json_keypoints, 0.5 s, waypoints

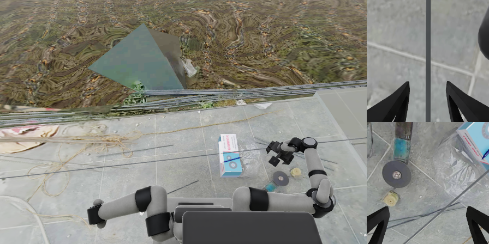R 380 -453 344, -1 1 -100, 67 75 0, 89. L 210 295 30, 21 -46 -86, -91 -40 0, 41. Camera -108 50 1405, 57 3 -82, 2 -100 -2
{"right": {"points": [381.4, -453.9, 463.7, 344.0, -493.6, 343.7, 416.8, -412.1, 343.7]}, "left": {"points": [185.8, 350.5, 133.8, 182.4, 282.5, 30.3, 238.5, 307.4, 30.3]}}

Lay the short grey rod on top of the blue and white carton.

{"right": {"points": [381.2, -454.0, 463.7, 343.8, -493.7, 343.7, 416.6, -412.2, 343.8]}, "left": {"points": [184.4, 349.8, 120.6, 180.8, 281.7, 17.1, 237.7, 306.8, 17.3]}}
